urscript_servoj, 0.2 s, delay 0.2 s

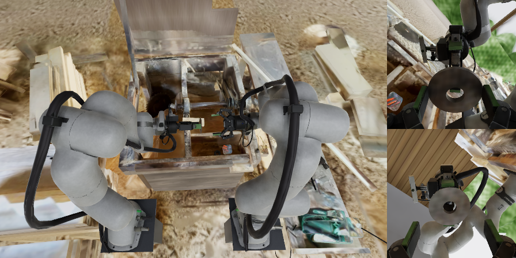R joints -3 13 -9 -143 75 84 -16, 386 -122 328, -7 100 -3, -75 -8 -65, 91. L joints -31 9 14 -148 -109 98 109, 385 -61 331, 5 -100 -4, -63 -7 77, 78. Camera -158 -31 1224, 50 0 -86, -1 -100 -1
servoj([-0.0529, 0.2240, -0.1646, -2.5018, 1.3102, 1.4575, -0.2830]) # right
rq_move(0) # right
servoj([-0.5423, 0.1582, 0.2362, -2.5904, -1.9023, 1.7187, 1.9018]) # left
rq_move(36) # left

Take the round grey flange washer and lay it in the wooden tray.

servoj([-0.0584, 0.2391, -0.1636, -2.5043, 1.3394, 1.4303, -0.2890]) # right
rq_move(1) # right
servoj([-0.5415, 0.1984, 0.2259, -2.5630, -1.9229, 1.6753, 1.9214]) # left
rq_move(150) # left
